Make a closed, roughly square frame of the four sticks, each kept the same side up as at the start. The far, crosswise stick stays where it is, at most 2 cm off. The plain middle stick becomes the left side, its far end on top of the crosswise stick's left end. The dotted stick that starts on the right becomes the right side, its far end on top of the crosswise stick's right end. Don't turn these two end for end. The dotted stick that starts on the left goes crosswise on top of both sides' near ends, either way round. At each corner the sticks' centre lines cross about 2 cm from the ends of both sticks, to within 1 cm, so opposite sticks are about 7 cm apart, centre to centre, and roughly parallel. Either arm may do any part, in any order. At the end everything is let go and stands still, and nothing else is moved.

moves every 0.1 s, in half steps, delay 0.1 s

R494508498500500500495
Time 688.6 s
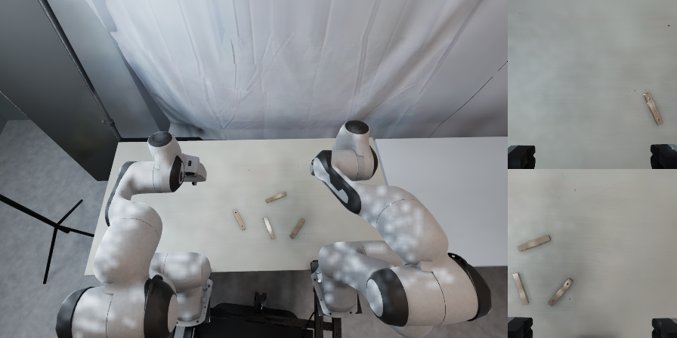C561 R576737375501600495600500506078e583647263 L430740368500600498600500503079e434651255

R488516495500498500495
R461548484500494500495
R433580472498490500500
R406616457498488500493
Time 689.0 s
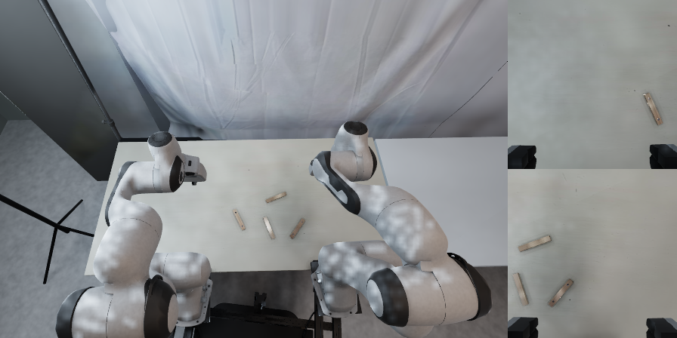C561 R574738374501600496600499508068e583647264 L430740368500600498600500503078e434651255

R393636450496488500500
R389646448494488500494
R389648448492488500500
R389648450492488500493
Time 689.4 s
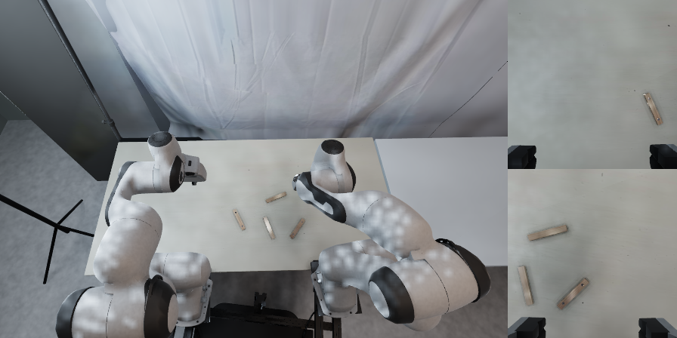C561 R559755368501600497599499516059e583645270 L430740368500600498600500503078e434651255

R389648450492488500500
R389650450492488500493
R389652448490488499500
R389654448490490499494
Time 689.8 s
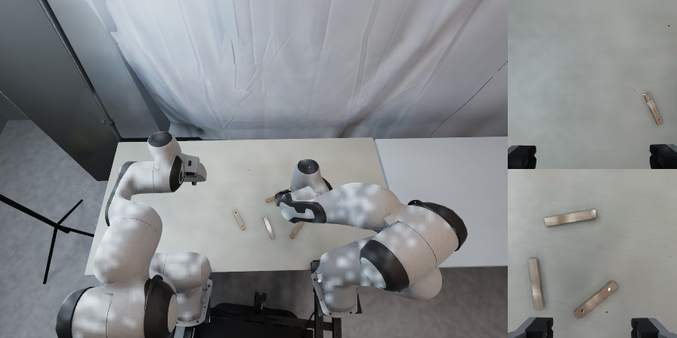C561 R543774361502600497597499525050e578642288 L430740368500600498600500503078e434651255

R387654448488490499500
R386652454490488499500
R388652458488488499500
R410640467490492499500
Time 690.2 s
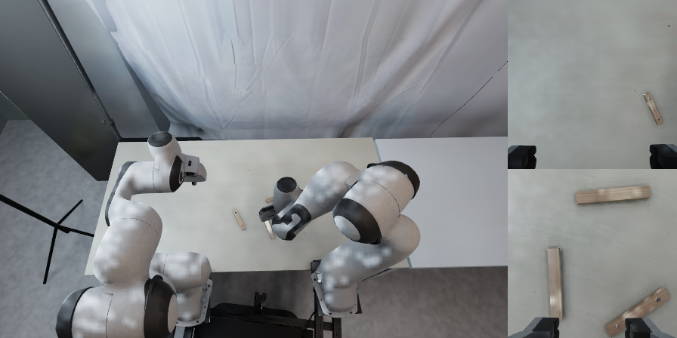C561 R528793354503600496595498533043e566645314 L430740368500600498600500503078e434651255

R433630476490496499500
R461602490494498498500
R480576497
R492548504
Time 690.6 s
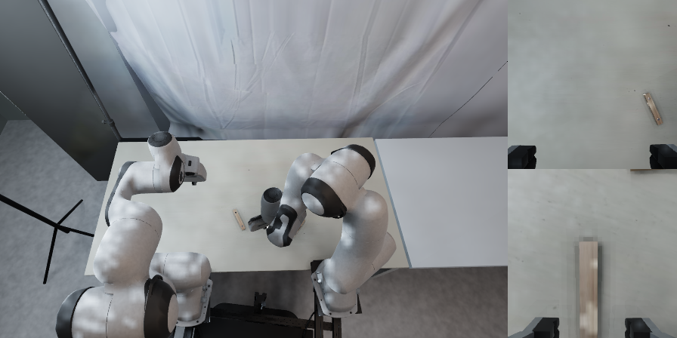C561 R518809349503600492593500536043e552656331 L430740368500600498600500503078e434651255

R496530504
R496518502
R496514500
R498512498
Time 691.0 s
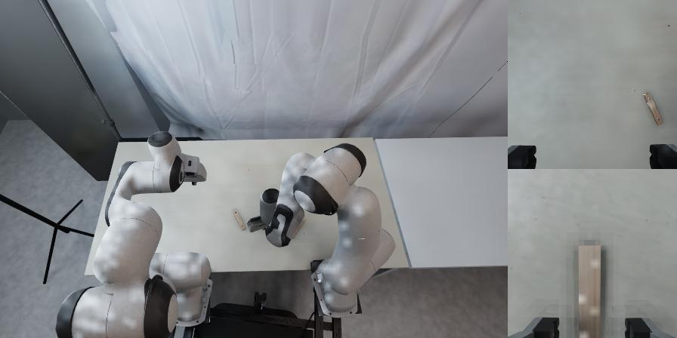C561 R517812350503600492593500536043e548659334 L430740368500600498600500503078e434651255

R498512496
R498512498
R498512498
R498510500
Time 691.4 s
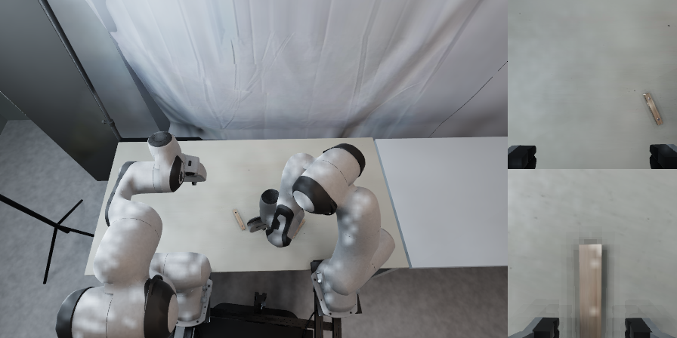C561 R517812350504600492593499536043e548659334 L430740368500600498600500503078e434651255

R498506500
hold
hold
R500496500
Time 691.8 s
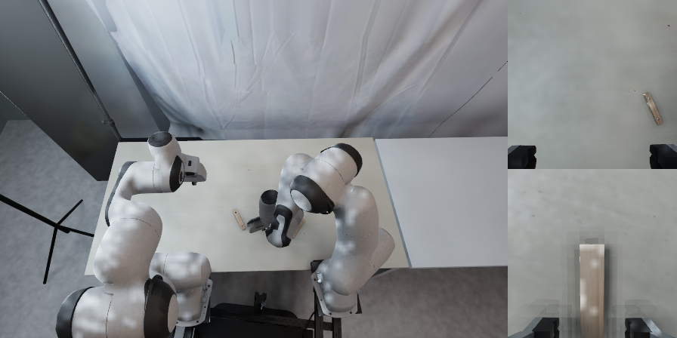C561 R517814350504600492594499535043e547661335 L430740368500600498600500503078e434651255

R502496500
R502496500
R502496500
R502496500
R502496500
R502496500
R502496500
R502496500
R502496500
R502496500
R502496500
R502496500
R502496500
R502496500
R500500500
R500506500
R500510500
R500514500
R498516498
R498520496
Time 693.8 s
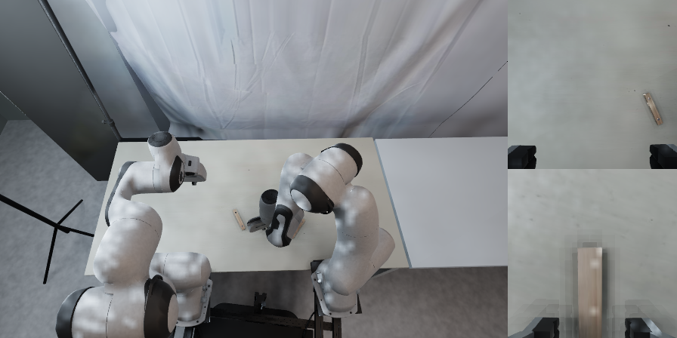C561 R517814350503600492594500535043e547661335 L430740368500600498600500503078e434651255

R498522496
R498522494
R498522494
R498522494
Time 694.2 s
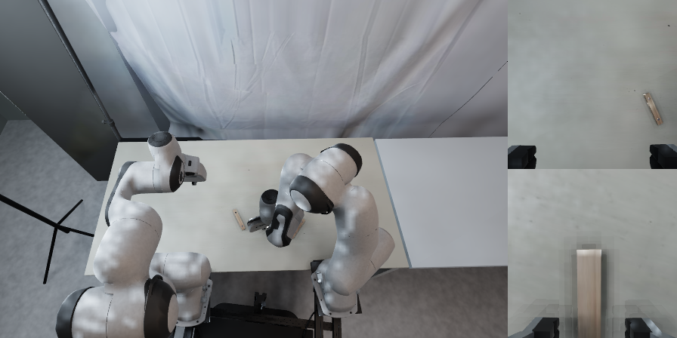C561 R517814351503600493594499535043e546661335 L430740368500600498600500503078e434651255

R498522494
R498522494
R498520496
R496516498
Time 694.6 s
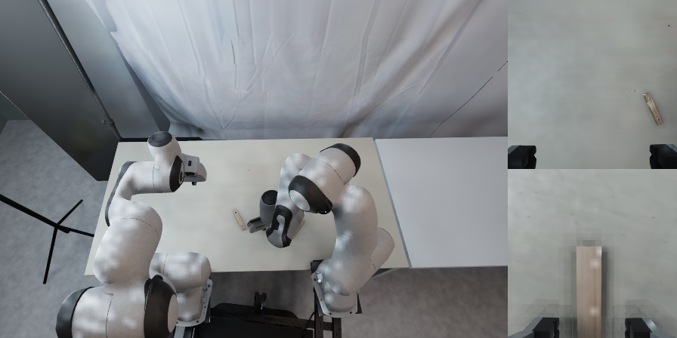C561 R517815350503600492593499535043e546662336 L430740368500600498600500503078e434651255

R494510504
R494504506
R496500506
R498496504
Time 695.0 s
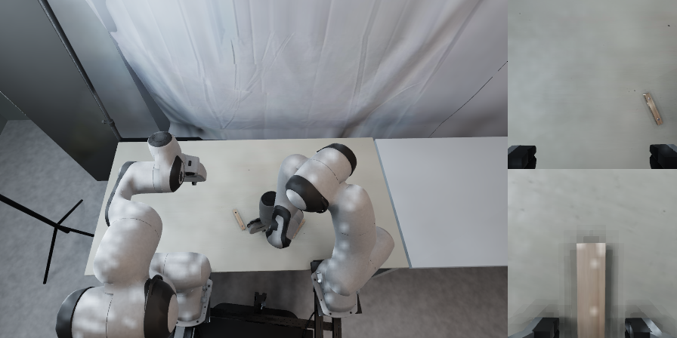C561 R517817350504600492593500536043e544663337 L430740368500600498600500503078e434651255

hold
hold
R502496498
R502496498
R502496498
R502496498
R502496498
R502496498
R502496498
R502496498
R502496498
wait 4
R500496500
R500498500
R500498500500500500460
R500498498500500500460
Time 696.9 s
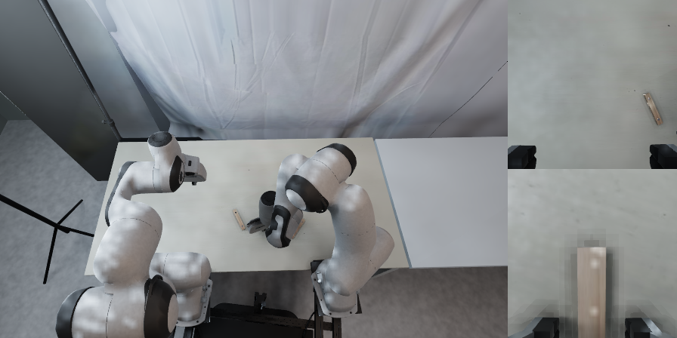C561 R517817350504600492593499535035e544663337 L430740368500600498600500503078e434651255

R500498498500500500473
R500498498500500500483
R500498498500500500483
R500500498500500500483
R500490498
R500478498
R502456502
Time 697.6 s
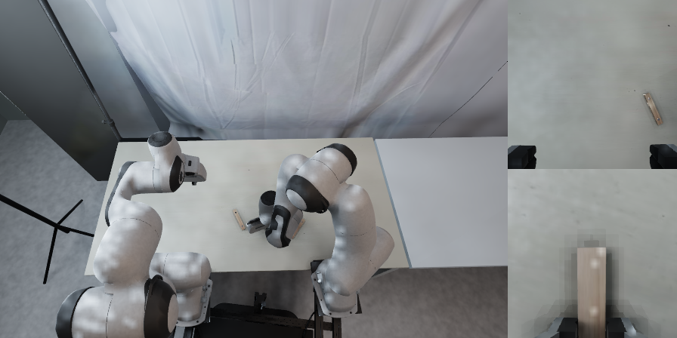C561 R517817350504600492593499536017e545663336 L430740368500600498600500503078e434651255

R502436508
R511440549504498504490
R521450587508496504490
R533476626510492507490
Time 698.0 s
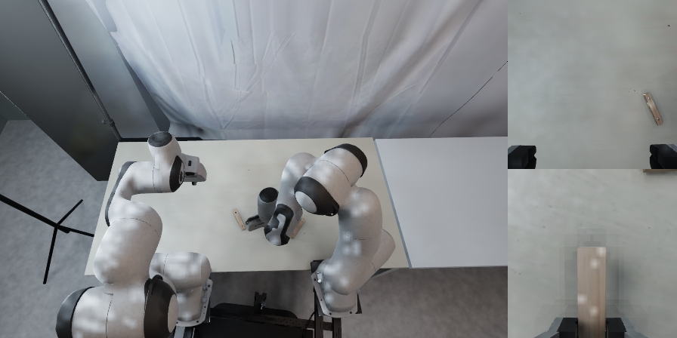C561 R516810353504600493594499535017e550658333 L430740368500600498600500503078e434651255

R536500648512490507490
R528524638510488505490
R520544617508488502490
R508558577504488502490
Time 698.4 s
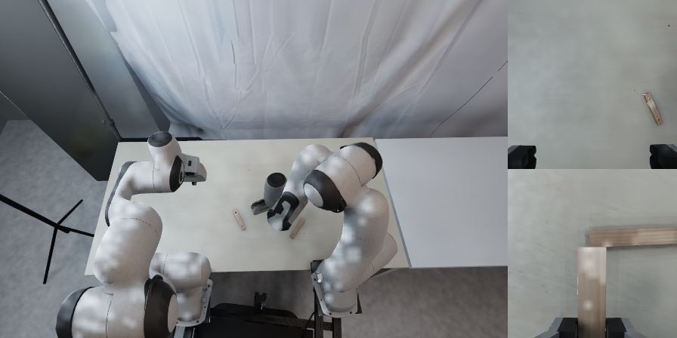C561 R521805370501600500593499536017e556656334 L430740368500600498600500503078e434651255

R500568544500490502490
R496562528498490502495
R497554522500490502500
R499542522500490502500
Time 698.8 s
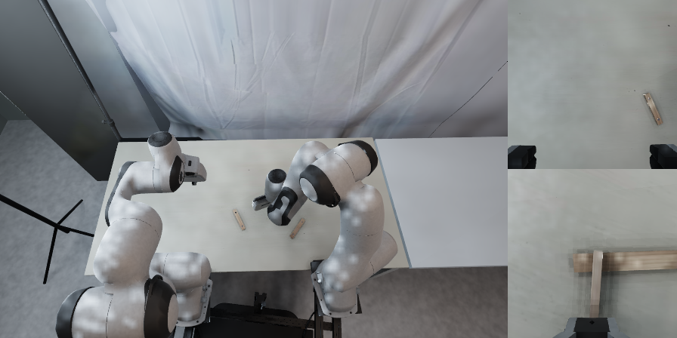C561 R522809375501600500593499537000e555659339 L430740368500600498600500503078e434651255

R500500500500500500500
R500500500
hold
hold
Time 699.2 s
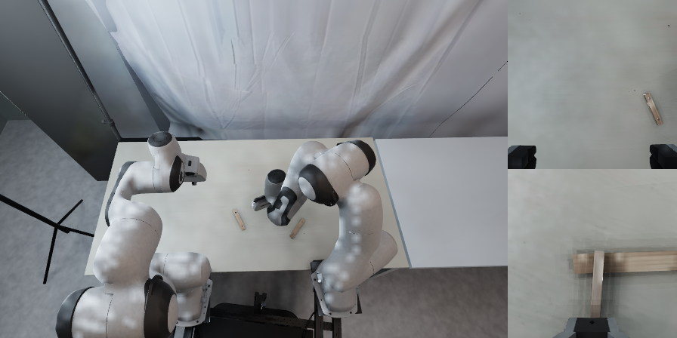C561 R522810375501600500593499537000e554660340 L430740368500600498600500503078e434651255

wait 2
R504502500500500500540
R504502500500500500540
R512502503500500500540
R518504505500502500540
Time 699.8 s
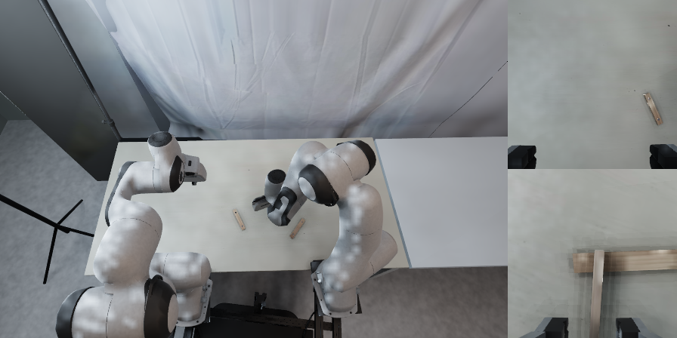C561 R522810375502600500593499536039e554660339 L430740368500600498600500503078e434651255

R526504507500504502531
R532504510502504502517
R535504512
R533502514502504502500
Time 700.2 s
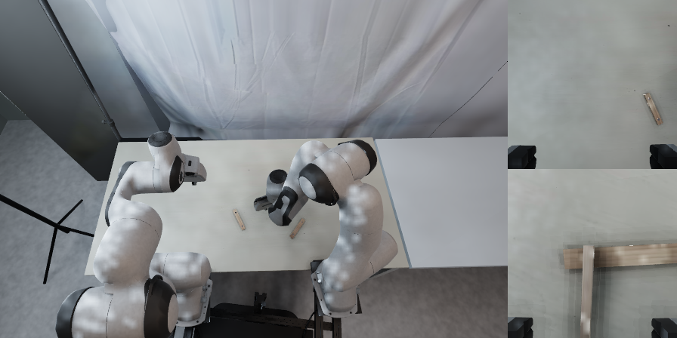C561 R524810375502600499594498535078e555660340 L430740368500600498600500503078e434651255

R529502512
R527502514502502504500
R521500511
R517500511
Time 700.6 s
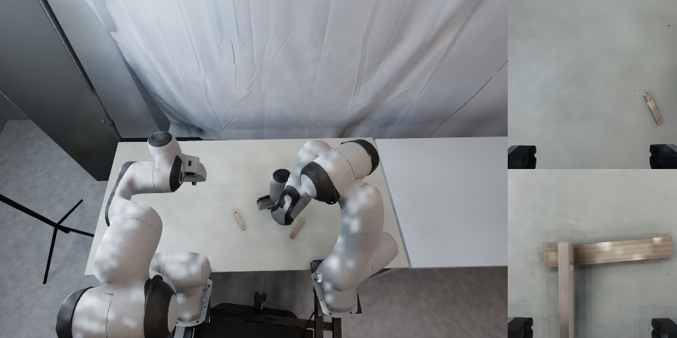C561 R528811376502600499595498531078e556660341 L430740368500600498600500503078e434651255

R512500509504496504500
R508500506504496504500
R506500506504496504500
R508500506502496502500
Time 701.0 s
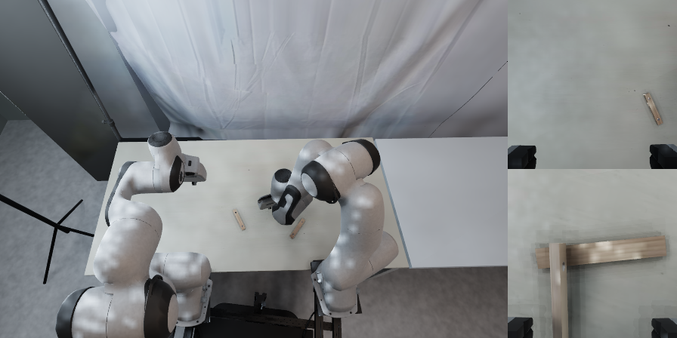C561 R529811376502600499595499530078e557660341 L430740368500600498600500503078e434651255

R508500506
R508500506
R506500506
R502500502
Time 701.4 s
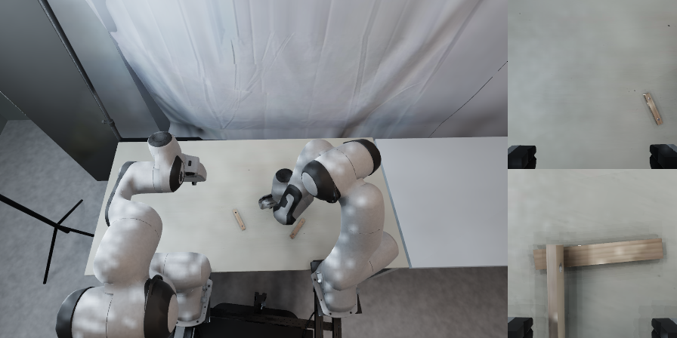C561 R529810377501600500595499532078e557660341 L430740368500600498600500503078e434651255

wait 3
R496506498
R496510498
R494516498
R494520496500502500500
R494522498
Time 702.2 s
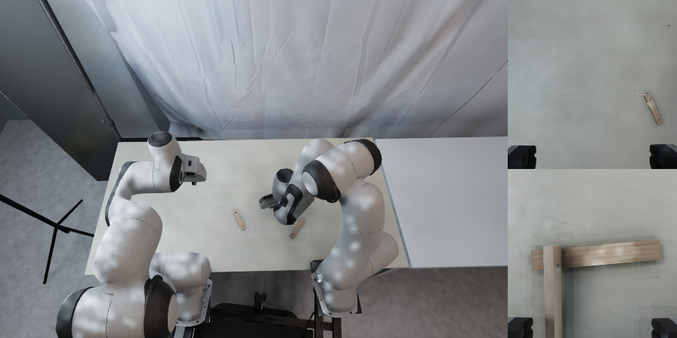C561 R530810377501600500595499532078e557660341 L430740368500600498600500503078e434651255

R494526498
R494526498
R494528498
R494526500500502500494
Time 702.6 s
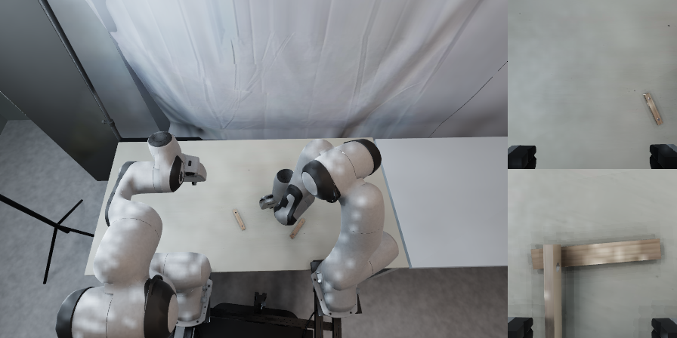C561 R530811376500600500595500532078e557660342 L430740368500600498600500503078e434651255

R494524500500502500494
R494524500
R494522500
R494520500
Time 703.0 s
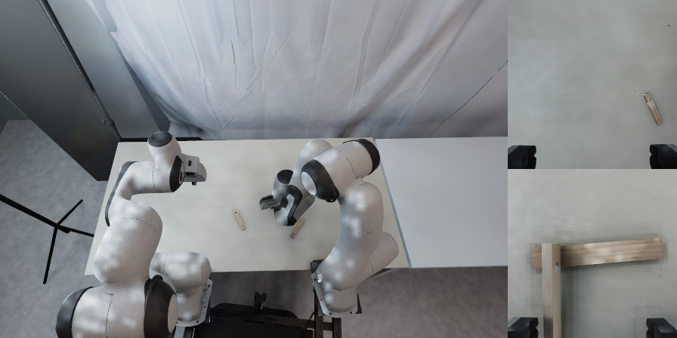C561 R530812376500600500595500532071e557661342 L430740368500600498600500503078e434651255

R492516504
R492510508
R493504510500504500494
R496500508500504500494
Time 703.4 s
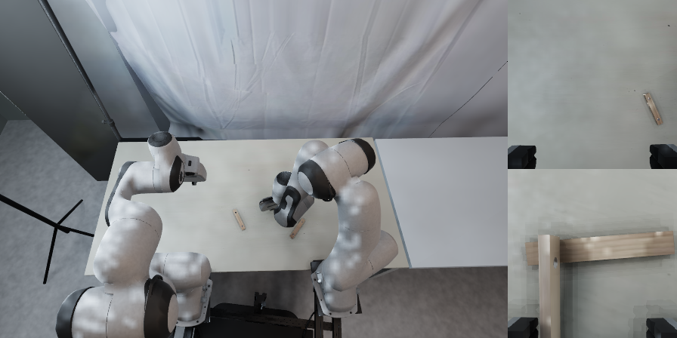C561 R530814376500600500595500532069e555663343 L430740368500600498600500503078e434651255

R498498504
hold
hold
hold
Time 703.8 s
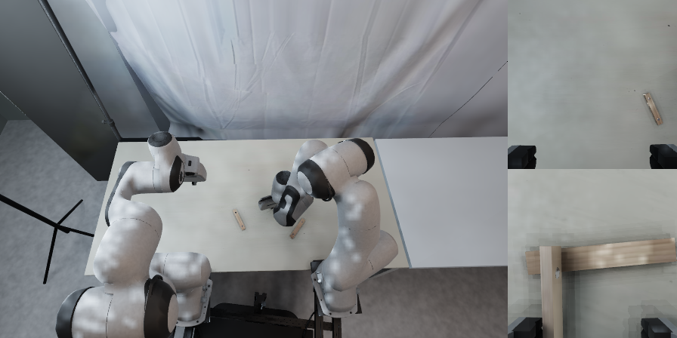C561 R529814377500600500595500531064e555663344 L430740368500600498600500503078e434651255

hold
R502498498498500498494
R502496498498500498494
R502494500500500500492
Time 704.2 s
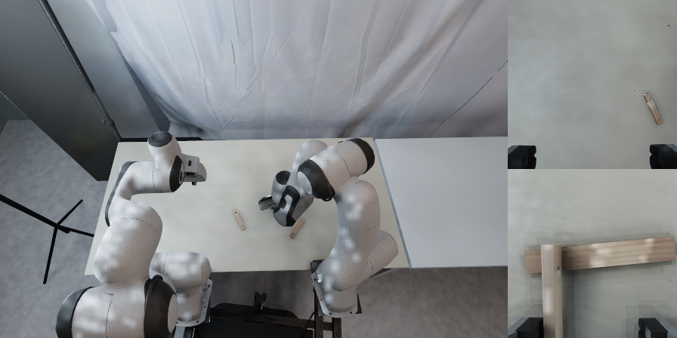C561 R529814376500600500595500531057e555663344 L430740368500600498600500503078e434651255

R502492502
R502492502500500500489
R504490502
R504490502
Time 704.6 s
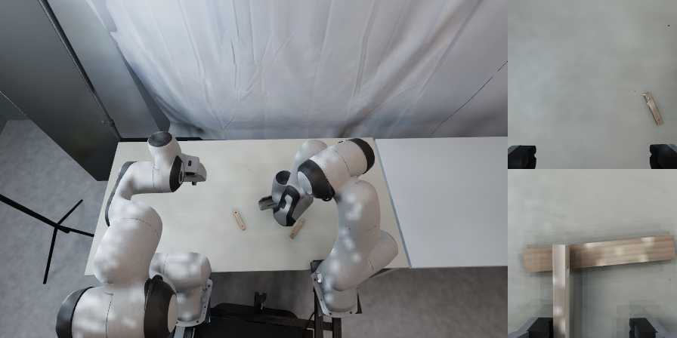C561 R529814376501600500595499531044e555663344 L430740368500600498600500503078e434651255

R504488502500500500505
R498490500
R494490500
R488490497
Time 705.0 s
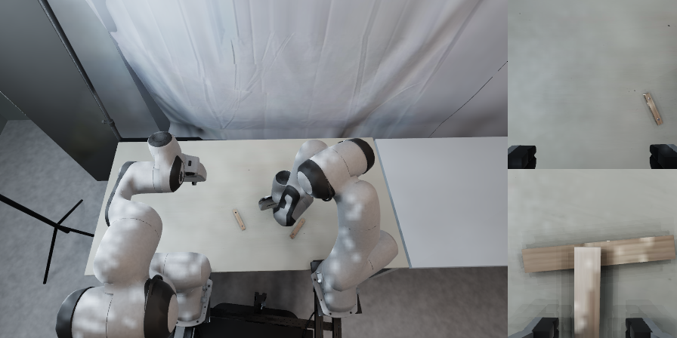C561 R529814376501600500595499531044e555663344 L430740368500600498600500503078e434651255

R480490495
R478490495
R478490495
R484492495
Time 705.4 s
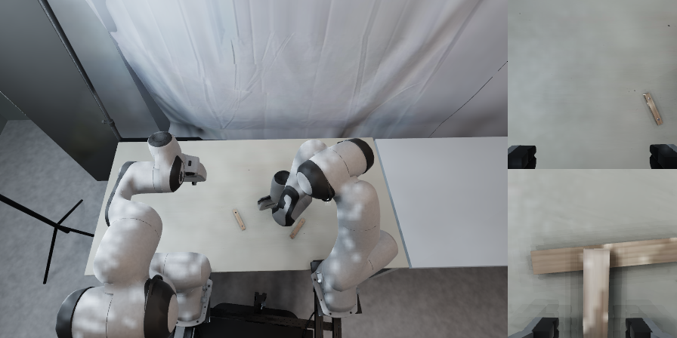C561 R528814376501600500595499531044e554663344 L430740368500600498600500503078e434651255

R488492495
R492492496
R494492498
R496492498
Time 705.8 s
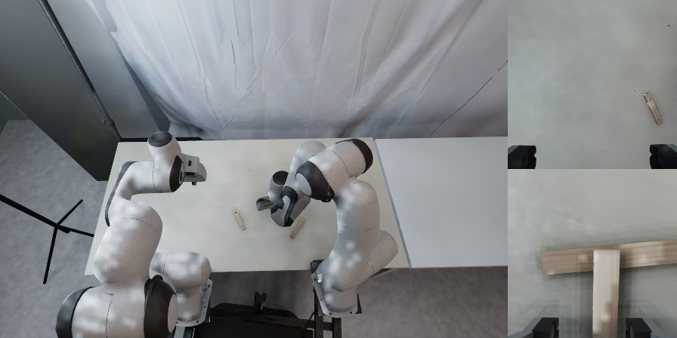C561 R526814376501600500595499531044e553663343 L430740368500600498600500503078e434651255

R496492498
R496492498
R498492498
R498492500
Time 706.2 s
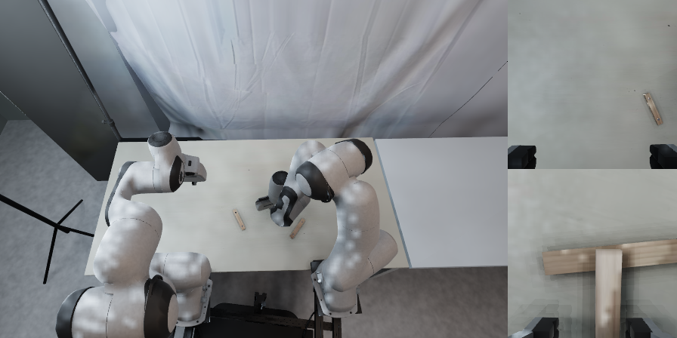C561 R526814376501600499595499531044e553663343 L430740368500600498600500503078e434651255

R500492500
R502494500
R502496500
R502498498
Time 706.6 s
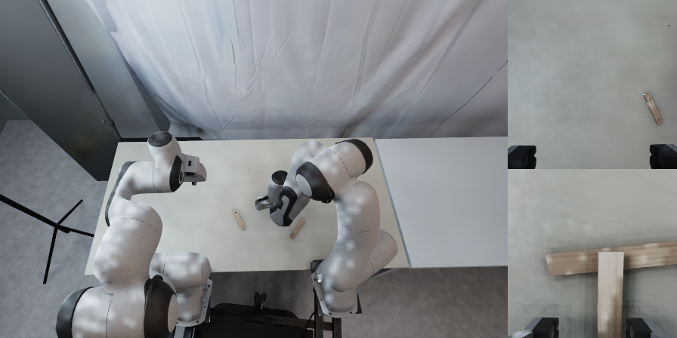C561 R525813376501600500595499531044e553663342 L430740368500600498600500503078e434651255

R504500496
R504500496
R504500496
R504500496
R504500496
R504500496
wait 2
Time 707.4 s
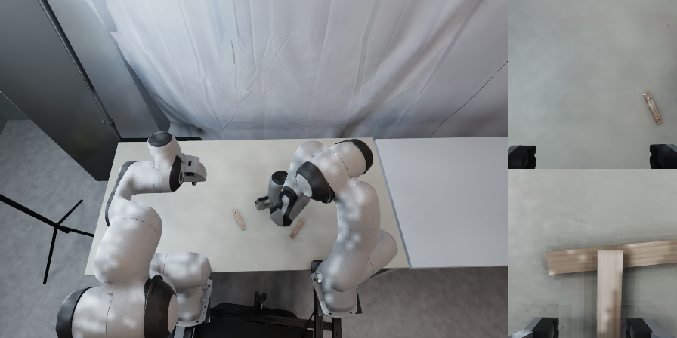C561 R526813376501600499595499531044e553662342 L430740368500600498600500503078e434651255

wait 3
R502500502
R506500502
R512502505498500500500
R518502507
R520506507
R518508505
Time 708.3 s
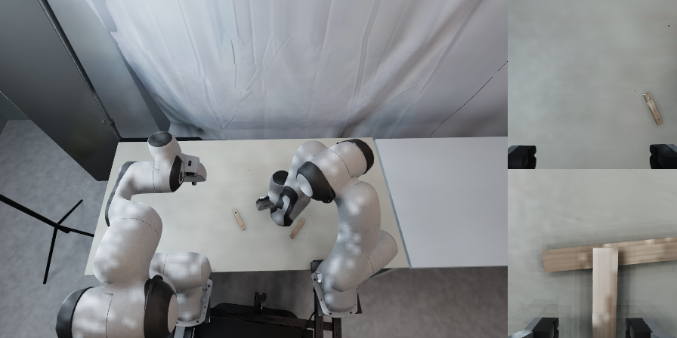C561 R527813376501600499595499531044e554662342 L430740368500600498600500503078e434651255

R510510503
R506514502
R502516502
R502518502
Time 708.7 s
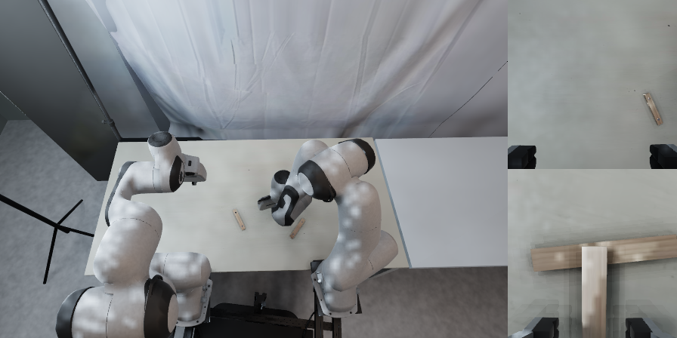C561 R528813376501600499595499530044e555662343 L430740368500600498600500503078e434651255

R502518504
R502520504
R502520504
R502520504
R502520504
R502520504
R502520504
R500518504
R498514504
R496508508
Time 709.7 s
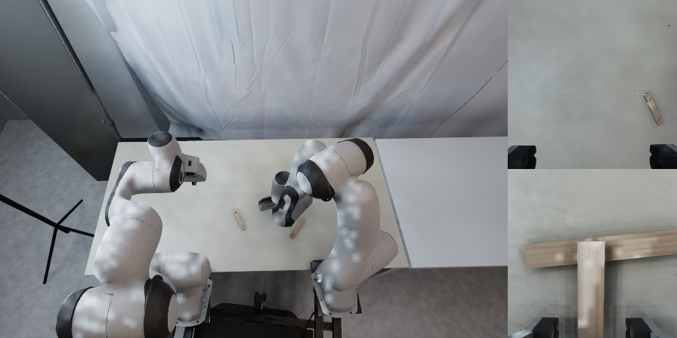C561 R529815375501600498595499531044e554663344 L430740368500600498600500503078e434651255

R495502510
R496500508
R498498504
hold
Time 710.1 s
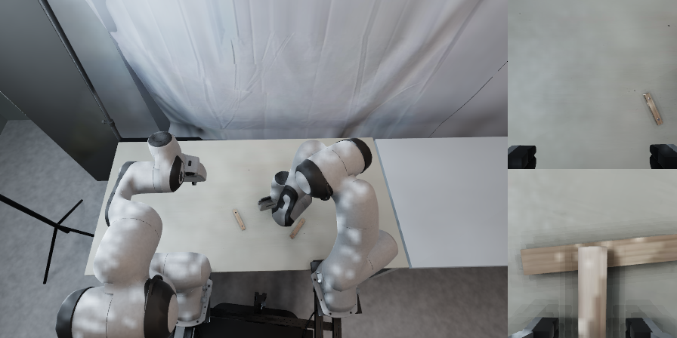C561 R528816376501600499595500531044e554665345 L430740368500600498600500503078e434651255

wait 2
R502502498
R502506498
R502506498500502500460
R502504498500502500460
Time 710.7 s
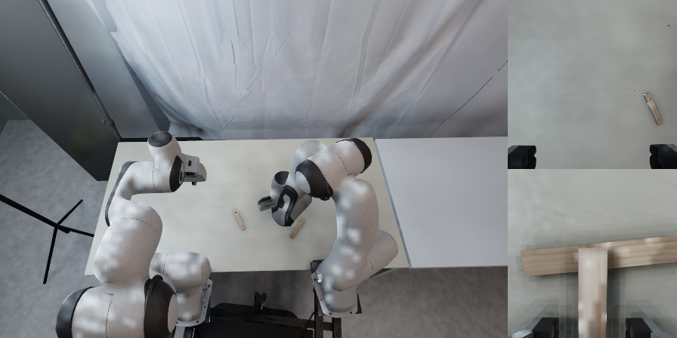C561 R528816376501600499595500531036e554665345 L430740368500600498600500503078e434651255

R500504500500502500472
R500502500500502500483
R500502500500502500483
R500502500500502500483
R500498500
R500494500
R496484502500500500490
R494474502
R480474503502492500490
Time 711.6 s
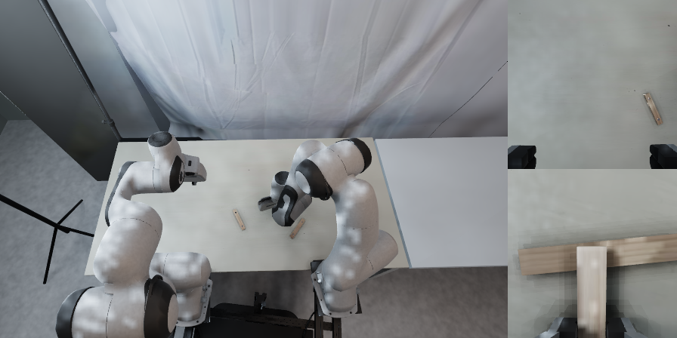C561 R529816376501600499595499531017e553665345 L430740368500600498600500503078e434651255

R468472504502484500490
R462476502502480500490
R460480502502480500490
R470484498500484498490
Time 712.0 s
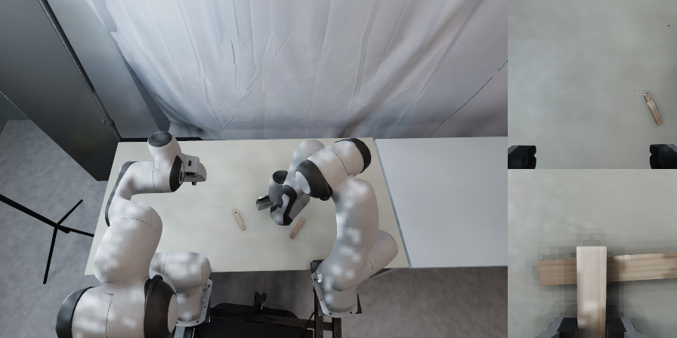C561 R525816378500600500594500535017e553665345 L430740368500600498600500503078e434651255

R480488495500488498490
R488490493500492498490
R492490494500494498490
R494492494500494498490
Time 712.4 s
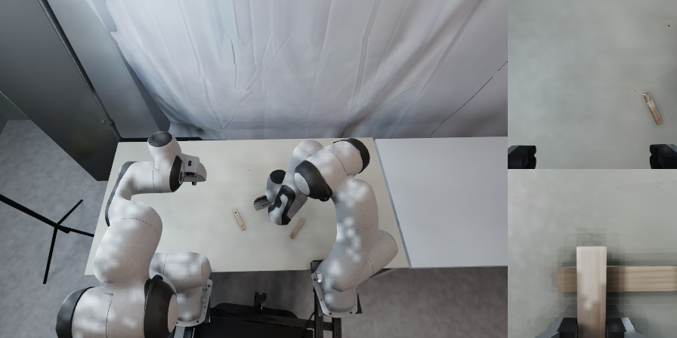C561 R523815378500600500592500538017e552665345 L430740368500600498600500503078e434651255

R494492494500494498490
R494490494500494498490
R496492496
R498490498
R500490500
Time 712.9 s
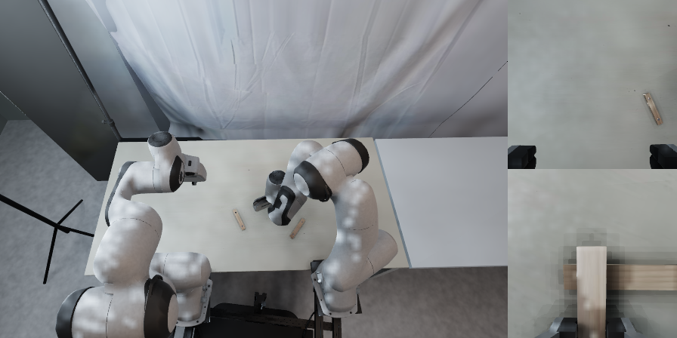C561 R522815377500600500592500540017e552665344 L430740368500600498600500503078e434651255

R502490502
R504490502
R504492500
R504494500
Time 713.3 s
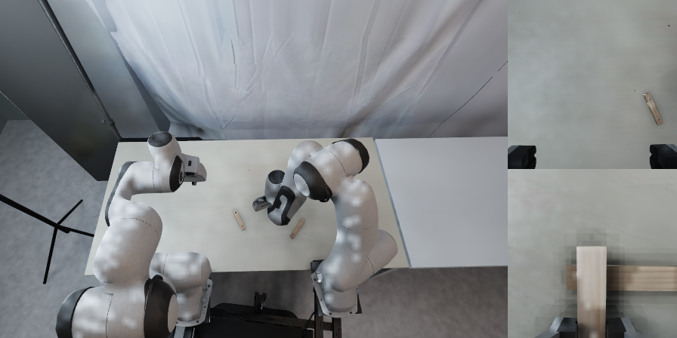C561 R522815378500600500591500541017e552664344 L430740368500600498600500503078e434651255

R504496498
R504498496
R502500494
R502500494
R502500494
R502500494
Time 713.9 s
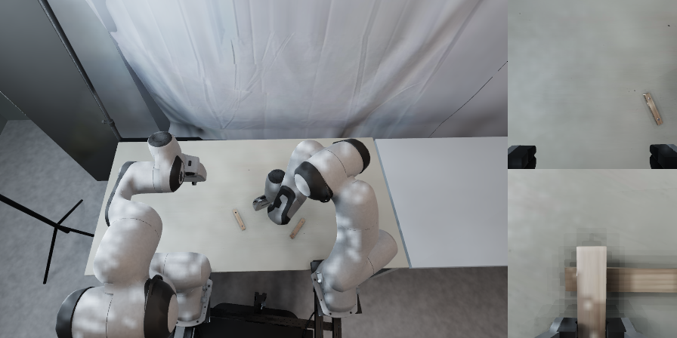C561 R522814378501600500591499541017e552664344 L430740368500600498600500503078e434651255

hold
hold
hold
hold
